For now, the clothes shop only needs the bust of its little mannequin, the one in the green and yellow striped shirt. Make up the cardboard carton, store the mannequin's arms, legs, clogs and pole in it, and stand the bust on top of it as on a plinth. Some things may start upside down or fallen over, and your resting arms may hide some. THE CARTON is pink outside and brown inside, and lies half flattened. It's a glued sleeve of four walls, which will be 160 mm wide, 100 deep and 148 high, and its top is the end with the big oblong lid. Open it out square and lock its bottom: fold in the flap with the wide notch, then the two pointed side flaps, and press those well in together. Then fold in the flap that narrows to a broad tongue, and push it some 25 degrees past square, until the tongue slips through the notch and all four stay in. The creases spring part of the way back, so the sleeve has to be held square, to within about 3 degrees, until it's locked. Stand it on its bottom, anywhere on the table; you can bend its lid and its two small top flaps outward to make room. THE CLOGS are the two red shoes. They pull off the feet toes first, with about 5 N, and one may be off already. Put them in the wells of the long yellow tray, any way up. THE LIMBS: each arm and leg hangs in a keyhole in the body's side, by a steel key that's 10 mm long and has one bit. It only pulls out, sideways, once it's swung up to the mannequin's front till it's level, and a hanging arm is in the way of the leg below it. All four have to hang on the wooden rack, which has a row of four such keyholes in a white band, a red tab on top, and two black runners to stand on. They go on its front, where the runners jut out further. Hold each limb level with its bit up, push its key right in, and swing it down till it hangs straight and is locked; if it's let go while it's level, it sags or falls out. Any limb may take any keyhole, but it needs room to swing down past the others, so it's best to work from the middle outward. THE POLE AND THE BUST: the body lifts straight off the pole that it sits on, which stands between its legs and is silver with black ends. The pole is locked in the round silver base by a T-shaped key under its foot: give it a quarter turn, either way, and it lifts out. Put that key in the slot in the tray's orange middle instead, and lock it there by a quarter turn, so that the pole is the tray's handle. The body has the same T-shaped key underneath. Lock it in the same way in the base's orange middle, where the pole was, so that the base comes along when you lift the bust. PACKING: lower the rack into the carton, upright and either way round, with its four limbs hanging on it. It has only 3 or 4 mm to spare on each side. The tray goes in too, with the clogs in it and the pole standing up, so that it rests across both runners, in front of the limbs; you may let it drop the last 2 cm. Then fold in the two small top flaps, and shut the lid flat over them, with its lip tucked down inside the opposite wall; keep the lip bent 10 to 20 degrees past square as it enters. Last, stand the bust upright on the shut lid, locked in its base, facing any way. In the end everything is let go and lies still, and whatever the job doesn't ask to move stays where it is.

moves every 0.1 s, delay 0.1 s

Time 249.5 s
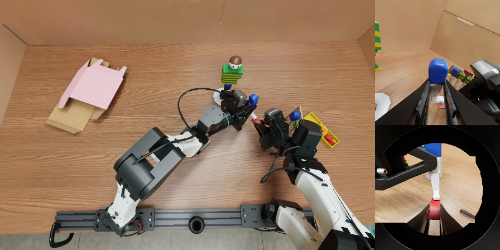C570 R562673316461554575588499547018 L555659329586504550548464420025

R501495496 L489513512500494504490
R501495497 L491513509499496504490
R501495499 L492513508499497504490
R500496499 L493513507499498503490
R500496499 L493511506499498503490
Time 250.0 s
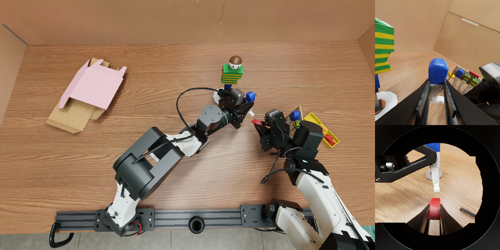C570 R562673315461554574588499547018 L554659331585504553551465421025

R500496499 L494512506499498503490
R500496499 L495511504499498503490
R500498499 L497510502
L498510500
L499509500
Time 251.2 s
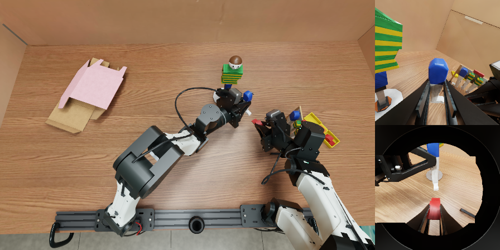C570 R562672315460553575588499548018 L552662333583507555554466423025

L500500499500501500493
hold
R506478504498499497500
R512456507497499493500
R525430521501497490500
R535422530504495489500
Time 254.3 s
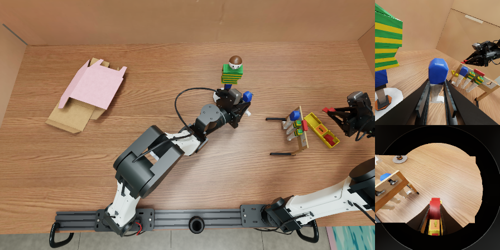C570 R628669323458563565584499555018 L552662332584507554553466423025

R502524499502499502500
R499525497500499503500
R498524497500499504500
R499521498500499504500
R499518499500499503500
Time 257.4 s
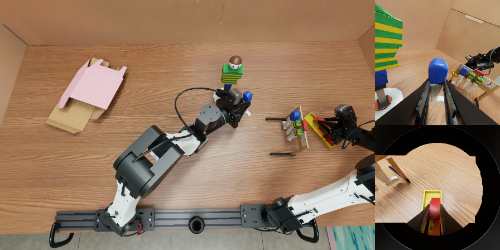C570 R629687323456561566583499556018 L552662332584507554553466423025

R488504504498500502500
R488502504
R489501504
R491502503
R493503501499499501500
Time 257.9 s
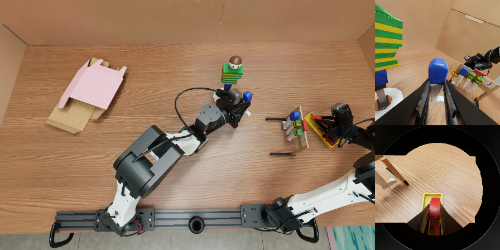C570 R628688325456561566583500556018 L552662332584507554553466423025

R494503500
R494503499
R494503499
R494503499
R494503499
R494503499
R494503499
R495502500
R497501500
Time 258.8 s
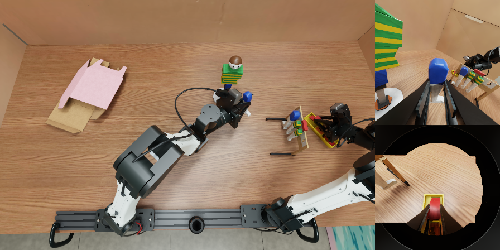C570 R627689325455561566583501556018 L552662332584507554553466423025

hold
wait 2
R499500501
R499499502500501499500
R498500502
R497501502
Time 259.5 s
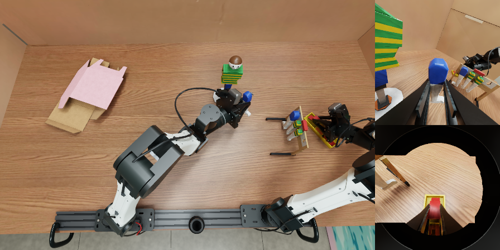C570 R625690325455561565582500557018 L552662332584507554553466423025

R499498501
R501496501
R502496501
R503495501
R503495501500501500514
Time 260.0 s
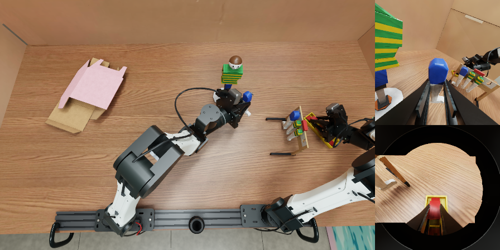C570 R625690326455561565583501556018 L552662332584507554553466423025

R503495501500500499510
R503495501500500499505
R503496501
R503496501
R503496501
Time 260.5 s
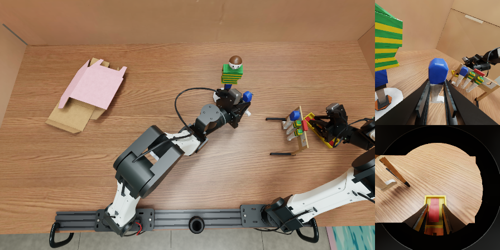C570 R625690326455561565583501556029 L552662332584507554553466423025

R503496502
R503496502
R502497501
R501497501
R501498500
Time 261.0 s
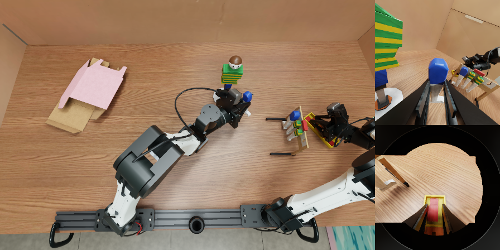C570 R625690326455561565583500556029 L552662332584507554553466423025

R501498500
R501498500
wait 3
R504488503502500498500 L510497490493504497490
R507477505503500496500 L519494480487508494490
R508474506504500496500 L528487471482512491490
R506477504503500497500 L534476464480515487490
R502481501501501499500 L536472463479516486504
R500482499499501499500 L534472465479516486500
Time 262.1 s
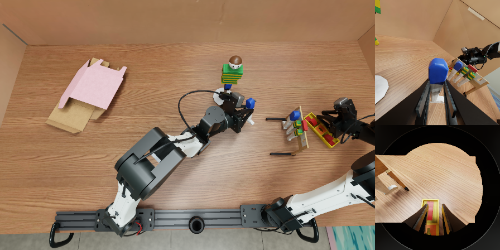C570 R627681327458561567583496556029 L558666325589515544544447428025

R493475493496506500512 L530480468477515487490
R486470488492510501512 L528487468476514489490
R485479488492510503506 L523489475482511491490
R483483489491511504500 L522492477484510493490
R483486488489513505500 L521496477484510494490
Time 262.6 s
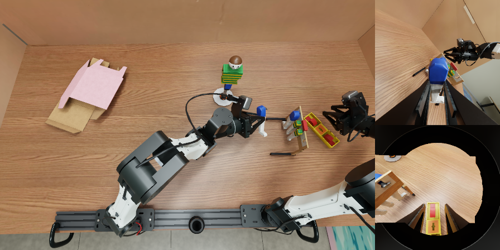C570 R625667325466564569587493549040 L565663317595514529530426439025

R483483488489514504500 L521499477483511494504
R481477487490516503500 L523501475482512494500
R479479485489518503500 L523501474482512493490
R480487485489517504500 L522499476484511493490
R479492481489519504500 L524498473482512494490
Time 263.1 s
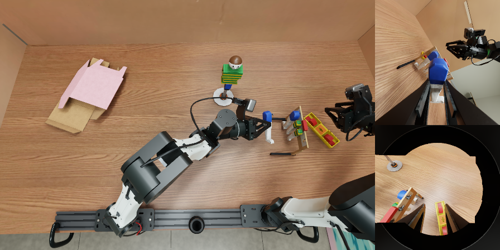C570 R617652322479570568594495535040 L570663310598511517518414452025

R476497476487521504500 L525500471480512494490
R481504479488517504500 L522500475483511495504
R481509477489518503500 L522502474483511495500
R479520472488519503500 L524502473482511495490
R479521473489517503500 L523502474483510496490
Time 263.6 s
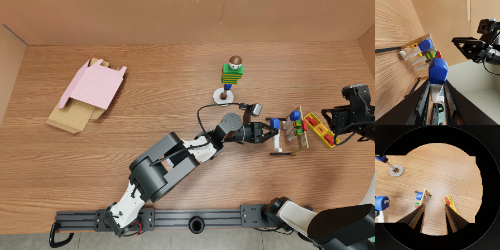C570 R607647313492576565599497517040 L575663304600507506508406468025

R482522475491516503500 L524503472483510497490
R485528477491514504500 L523502474484510496504
R485531479492512504500 L522501476486509496500
R489527484493511503500 L520503478487508497490
R493522489494508502500 L516502482490507498490
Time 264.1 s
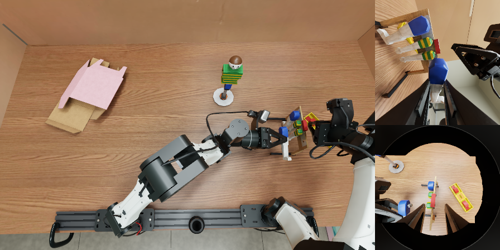C570 R599651305499580561600498503040 L582664296600503497502401484025

R498518493495506502500 L516503485490506499490
R501516496496504502500 L516504486491505499504
R501515498496503502500 L516505486491504499500
R500514498497502502500 L516506486492504499490
R500514498497502501500 L516506487492503499490
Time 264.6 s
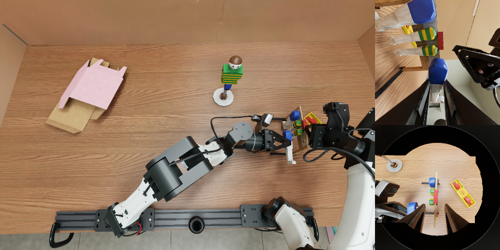C570 R598652303501580559600499499040 L585666294600502493501400494025

R500514499497502501500 L515505488492503499490
R500511499497501501500 L515505489492502499504
R501507500 L512503491494502499500
R501505500 L510502493496502499490
R500505500 L509501494
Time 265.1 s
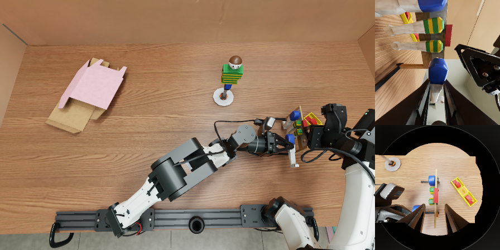C570 R598655303502581558600499498040 L587667292600501491501400501025

R500503500 L509501494
L508501494499501499504
L508501494
L507501494499501499490
L504501496
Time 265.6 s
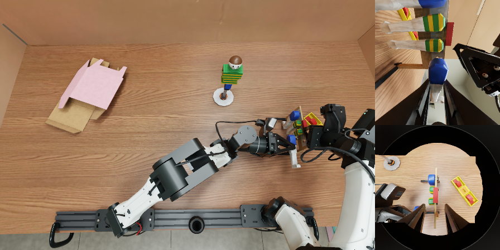C570 R598656303501582557600500498040 L589668291600500490500400502025

L502500499
L501500501500499500504
hold
L500500500500500500490
hold
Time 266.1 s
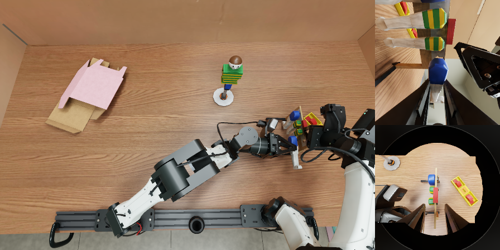C570 R598656303501582557600500498040 L589668291600500491500400502025

hold
R500505503499500501500 L503500499501500500504
R500510505 L505500499
R500513506498500502500 L505501499501500501490
R499512504 L505502499
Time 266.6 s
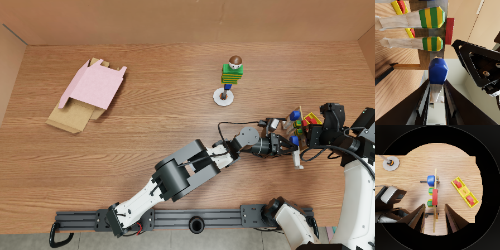C570 R599658305501582557600500499040 L590667290600499490499400502025

R499510504 L505502500
R498509504 L505502500501500501504
R499508503 L504503500
R499507504500501500500 L502503500501499501490
R499505505501501499500 L501503500
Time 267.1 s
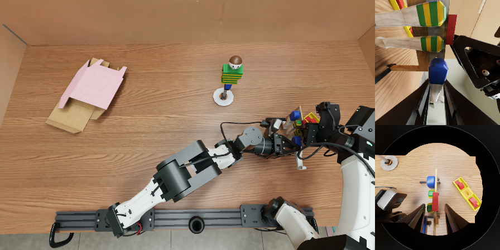C570 R598661307500582557600501499040 L592667290600500490500400502025

R499504503 L501502500
R499504500 L500502500501500501504
R500503499 L500502500
R500503499 L500501500502500500490
R500502499
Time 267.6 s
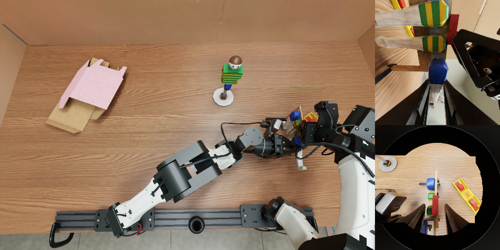C570 R598661308501582558600500499040 L592667290600500491501400502025

R500502499
L500500500501500500504
hold
L500501500500500500490
hold
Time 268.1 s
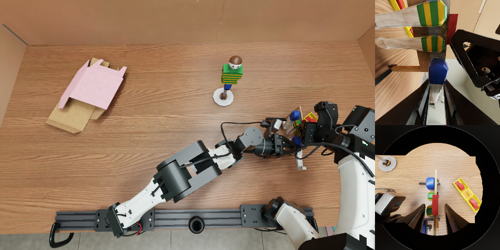C570 R598662308501582557600500498040 L592667290600500491500400501025

R500500500500500500461 L501501500
R500500500500500500461 L502501501500500500504
R500500500500500500486 L502500500
R500500500500500500490 L501500500500500500490
R500500500500500500490
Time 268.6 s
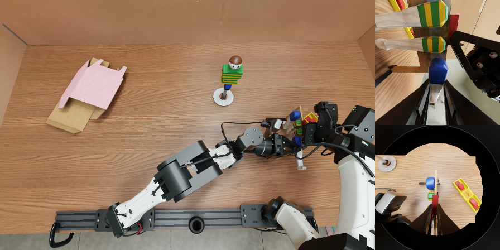C570 R598662308501582557600500498011 L593668290600500491500400500025

R500500500500500500490
L501500500499500500504
hold
L500500500500500500490
hold
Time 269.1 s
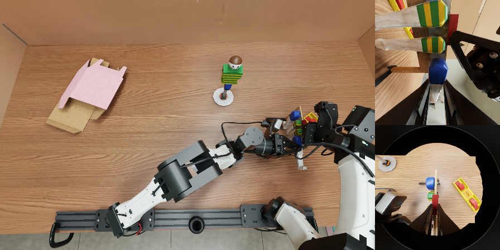C570 R598662308501582557600500498011 L593668290600500491500400500025

hold
L501501500499500500504
L502501499
L503501499499500500490
L503500499
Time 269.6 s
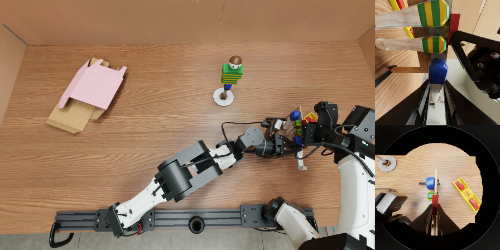C570 R598662308501582557600500498011 L593668290600500491500400500025

L503499500
L502499500500500500504
hold
L500500500500500500490
hold
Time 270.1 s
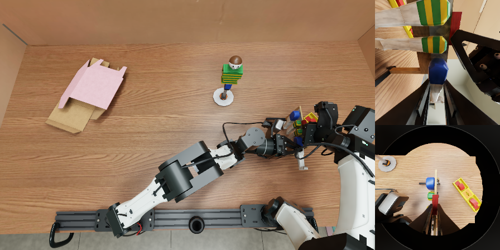C570 R598662308501582557600500498011 L594668290600500491500400501025

L502499500
L504499500500500500504
L506499500
L506499500500500500490
L506499500
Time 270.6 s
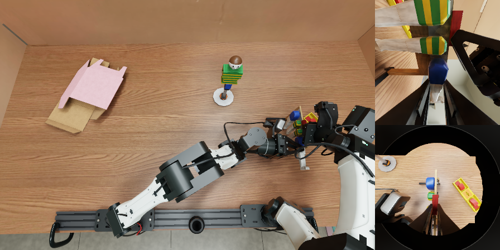C570 R598662308501582557600500498011 L595668290600501491501400501025

L506499500
L505499500500500499504
L504499500
R498501499 L503499499500500500490
R497501499 L502499499
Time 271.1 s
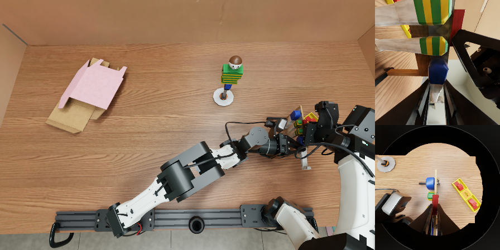C570 R599662308502582557600499497011 L596668290600501490501400501025

R497501499 L502499499
R497501499 L502499499500500500504
R497501499 L502499499
R497501499 L502499499500500500490
R497501499 L501503499508500500490
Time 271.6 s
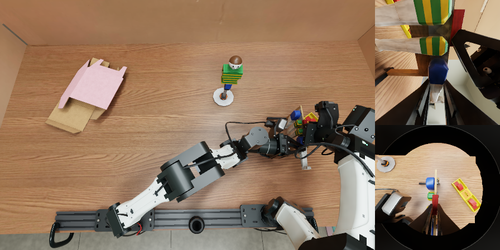C570 R599662308502582557600499497011 L596668290600501490501400501025

R497501499 L501507499516499500490
R497501499 L500509500522499500504
R497501499 L499511501526499500500
R497501499 L499510503528499500490
R497501499 L499509505529499500490
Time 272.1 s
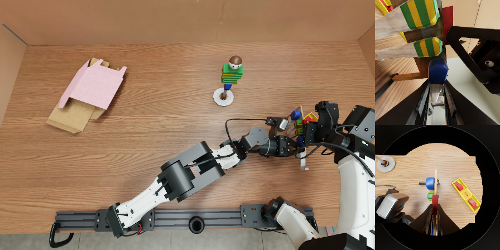C570 R599662308503582557600499497011 L596669291600502491500403478025

R498501499 L499508507530499500490
R498501499 L499507509530498500504
R498501500 L498507510530498499500
R498501500 L497507512530498499490
R498501500 L497507512531498500490
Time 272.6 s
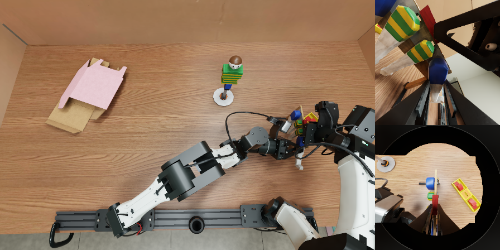C570 R599662308503582557600499497011 L596671292600504492499416446025

R498501500 L497506512531498500490
R498501499 L497506512531498500504
R498501499 L497505512531498499500
R498500500 L497505512530498499490
L497505512530499499490
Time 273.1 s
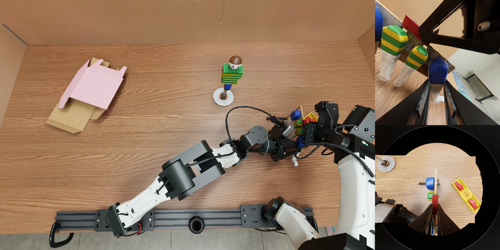C570 R599662308502582557600499497011 L596673293600506495499440420025

L497504512531499500490
L497503513531498500504
L497502513531498500500
L497502513531498499490
L499501509531499499490
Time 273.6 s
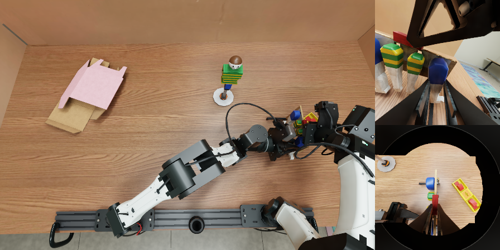C570 R599662308502582557600499498011 L596674296600507497499471404025

L501501504531500499490
L500500504523500499504
L500500503515500499500
L500500503508501500490
L500500502505501500490
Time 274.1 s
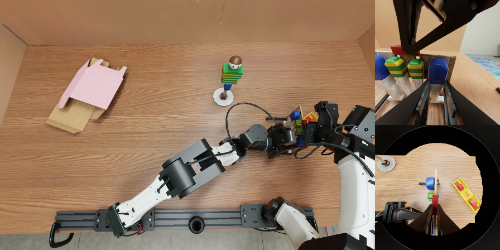C570 R599662308502582557600499498011 L596675297600507500500494400025

L500500501504501500490
L500500501504501499504
L500500501504501499500
L500500501504501500514
L499500501504501500509
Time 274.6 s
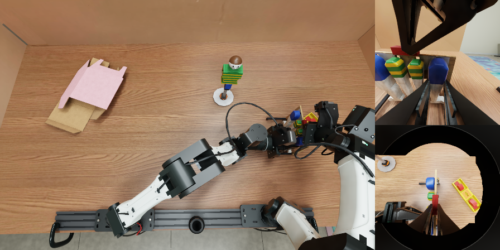C570 R598662308501582557600500498011 L596675297600507499500495400029

hold
R503500500 L498501501
R503500500
R503500499
R503500499
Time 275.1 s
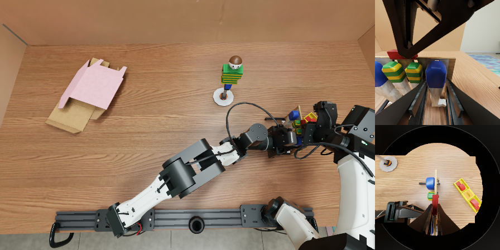C570 R598662308500582557600500499011 L596674297600507499499499400034

R503500500
R502500500
R502500499
R502500499
R502500500 L494492498500501499500
L488484498500501497500
L483485497
L482481499500501497500
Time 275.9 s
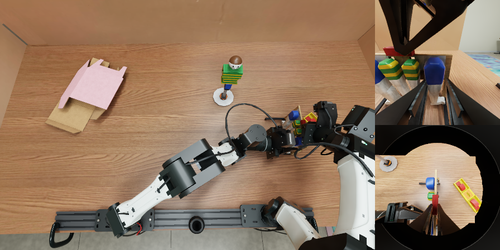C570 R598662308500582557600500499011 L594677295600508497497498400034

L478475503501500497500
L473472506502500496500
L464471510502499497524
L458472512503499499524
L460473512503499499511
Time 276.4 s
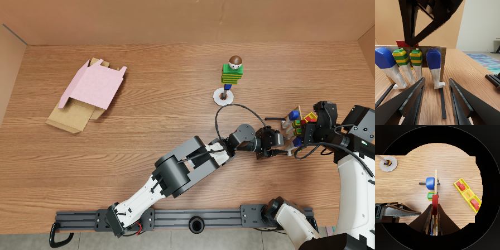C570 R598662308500582557600500499011 L583676296599510496496496400057

L460473512504500499500
L458477510504501500500
L456479510504501501500
L455478511504501501500
L456477510505501500500
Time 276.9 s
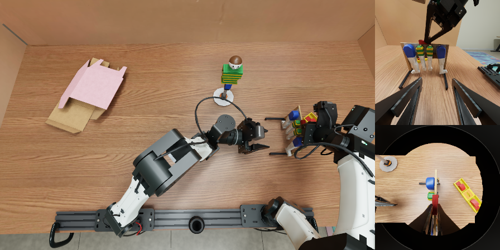C570 R598662308500582557600500498011 L567673302599513496496496400057

L457476509505502499500
L456477509505502499500
L456478510505502500500
L457478509505502500500
L458476510505502498500
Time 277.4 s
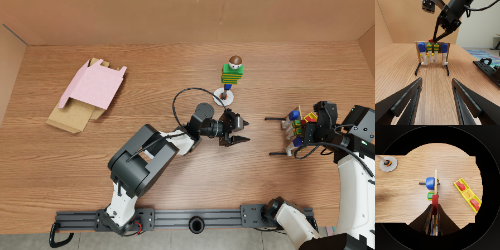C570 R598662308501582557600501498011 L550669307599517495496495400057

L457476509505503498500
L458478509504503499500
L461474511506503497500
L463469514508503496500
L464468516508503496500
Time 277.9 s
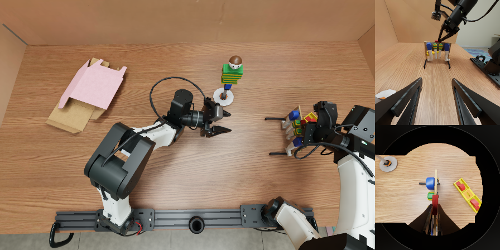C570 R598662308501582557600501498011 L534665314598517494495494400057

L476468513509503496500
L478468517510503495500
L476473522508503495500
L470476528506502496500
L473477532506502496500
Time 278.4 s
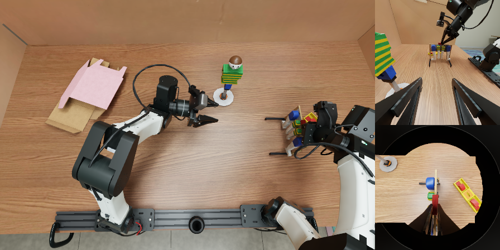C570 R598662308501582557600501498011 L523658323599515493494494400057

L478479534506502495500
L482480534506502495500
L489482536504502496500
L496483539503501496500
L501485538503501497500
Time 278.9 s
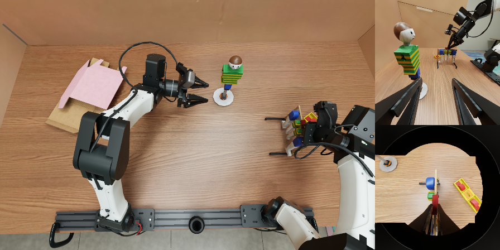C570 R598662308501582557600501498011 L517651339599511492492497400057

L500491524
L502493521
L504494520
L506496521500498500500
L506498517
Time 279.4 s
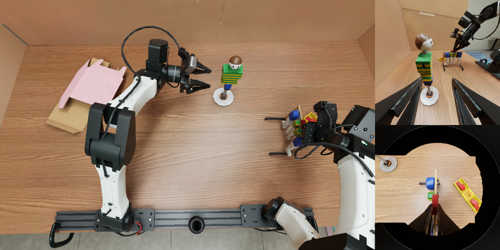C570 R598662308501582557600500498011 L520649348599509491491499400057

L506498514
L505497513
L505498512500498501500
L505499512
L506500511
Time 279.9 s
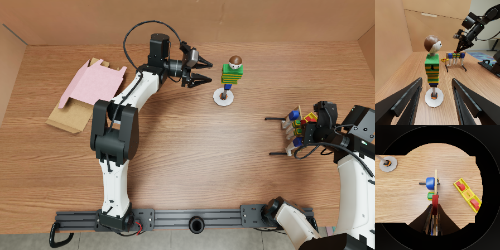C570 R598662308501582557600500498011 L521648353599509492492499400057

L507500510
L506500508
L505500505
L505500503
L505500502
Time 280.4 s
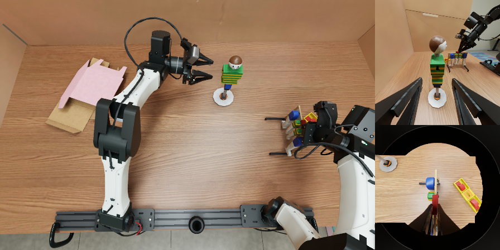C570 R598662308501582557600500498011 L521648355599509492492500400057

L505501502
L505501501
L504501501
L502500501
hold
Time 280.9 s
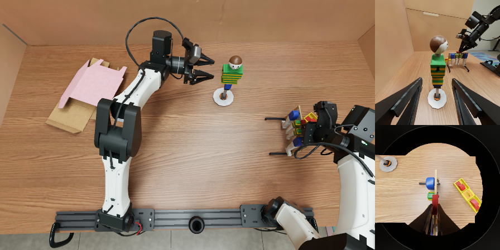C570 R598662308501582557600500498011 L522648356599510493493499400057

hold
hold
hold
L505507497
L510514494499499501500
L514515492
